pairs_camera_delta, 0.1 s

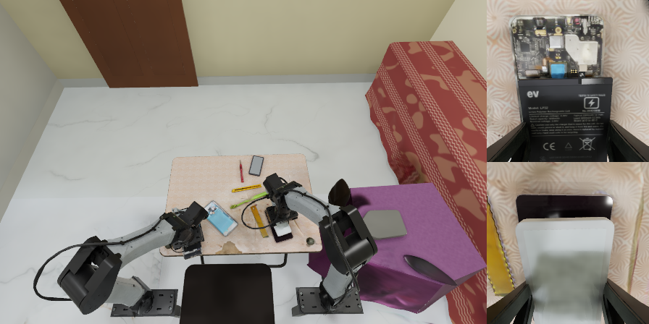R 140 226 982, 1 53 85, 95 -26 16, 56. L -200 289 956, -2 39 92, 95 -27 14, 62. Camera 983, -1 -55 -83

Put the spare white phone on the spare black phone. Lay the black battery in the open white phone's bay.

R: position x=+0 y=+16 z=+14 rotation rx=-1.2 ry=+1.3 rz=+1.2 grip=-13 | L: position x=-3 y=+11 z=+5 rotation rx=-1.3 ry=-0.2 rz=+0.9 grip=-10
